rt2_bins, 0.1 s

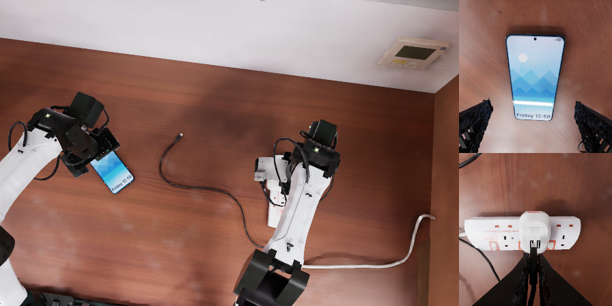R 408 -357 102, 1 10 -100, 100 3 2, 7. L 402 155 68, -3 0 -100, 74 -67 -2, 86. Camera 235 -231 963, 25 4 -97, 14 -99 0

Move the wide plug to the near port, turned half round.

0 128 128 128 128 128 127 255 128 128 128 128 128 128 5
